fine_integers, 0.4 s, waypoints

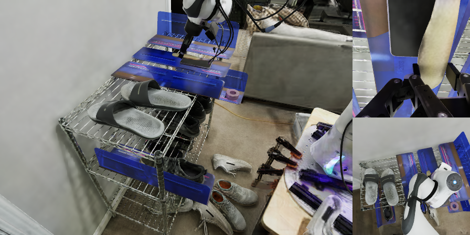R 712 -120 198, 34 11 -93, -30 95 0, 40. Camera 232 658 641, 40 -60 -69, -83 -55 0
71193,-12047,19765,-4283,27477,745,3990

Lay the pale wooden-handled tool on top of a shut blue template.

67604,422,19895,-4023,27419,635,0
